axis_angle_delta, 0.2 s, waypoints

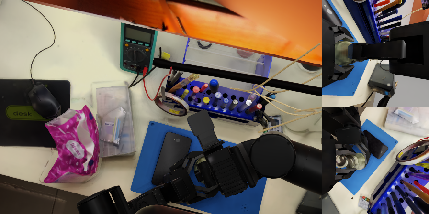R 213 -62 77, 0 0 -100, 62 -79 0, 44. L 215 -68 28, 62 -72 -31, -76 -65 0, 77. Camera 183 57 1051, 15 4 -99, 25 -97 0

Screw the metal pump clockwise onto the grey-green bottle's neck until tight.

right position: 0.0 0.0 -0.3; gripper: 0.0
left position: 0.0 0.0 0.0; gripper: 3.6
